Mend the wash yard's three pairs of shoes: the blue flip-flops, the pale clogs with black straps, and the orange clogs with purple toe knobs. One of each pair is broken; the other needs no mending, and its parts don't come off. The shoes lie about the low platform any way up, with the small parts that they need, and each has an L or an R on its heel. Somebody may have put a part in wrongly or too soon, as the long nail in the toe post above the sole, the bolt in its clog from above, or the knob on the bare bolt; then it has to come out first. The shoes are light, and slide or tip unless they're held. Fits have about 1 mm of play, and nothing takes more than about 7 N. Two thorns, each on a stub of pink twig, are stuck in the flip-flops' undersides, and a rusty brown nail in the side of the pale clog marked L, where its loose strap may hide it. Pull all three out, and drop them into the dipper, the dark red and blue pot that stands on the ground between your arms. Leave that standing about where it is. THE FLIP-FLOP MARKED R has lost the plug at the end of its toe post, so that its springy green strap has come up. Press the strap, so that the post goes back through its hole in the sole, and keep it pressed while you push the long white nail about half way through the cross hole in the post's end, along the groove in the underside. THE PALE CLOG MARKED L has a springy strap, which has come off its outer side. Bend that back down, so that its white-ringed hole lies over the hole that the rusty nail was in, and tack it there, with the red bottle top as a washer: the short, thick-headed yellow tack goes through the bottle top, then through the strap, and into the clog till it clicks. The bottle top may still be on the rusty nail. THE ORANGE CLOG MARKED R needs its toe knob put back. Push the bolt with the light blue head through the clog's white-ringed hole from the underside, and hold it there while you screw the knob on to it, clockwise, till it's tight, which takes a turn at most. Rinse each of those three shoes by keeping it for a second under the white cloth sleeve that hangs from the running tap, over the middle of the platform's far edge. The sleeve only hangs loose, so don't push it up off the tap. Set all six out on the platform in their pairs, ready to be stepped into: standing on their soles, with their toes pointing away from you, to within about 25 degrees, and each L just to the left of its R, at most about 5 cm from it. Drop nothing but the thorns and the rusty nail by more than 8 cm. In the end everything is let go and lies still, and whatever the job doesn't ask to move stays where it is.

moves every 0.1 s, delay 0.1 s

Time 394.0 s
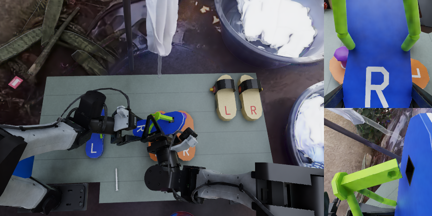C572 R497656290479518596551586495097 L484676286588548501506491401064

R496511506500500497500
R496510508
R496509508500500498500
R496509506
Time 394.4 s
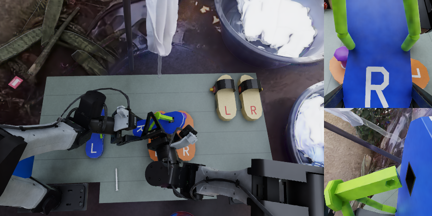C572 R497656293480517597549587495097 L484676286588548501506491401064

R496510502499499497500
R495510500499499496500
R495510500499499496500
R495510500499499497500
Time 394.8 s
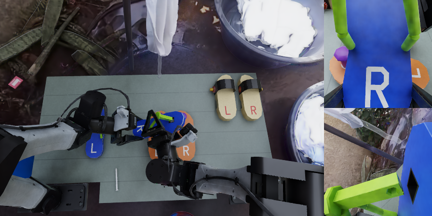C572 R497657294481517597549587495097 L484676286588548501506491401064

R495509500499499497500
R495506500
R495502501
R496500501
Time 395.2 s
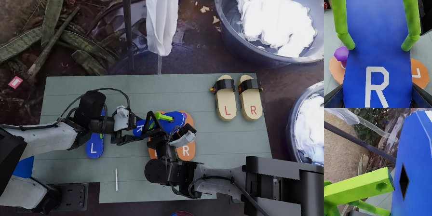C572 R497659294480518596552586494097 L484676286588548501506491401064

hold
hold
hold
R503502500500500499490
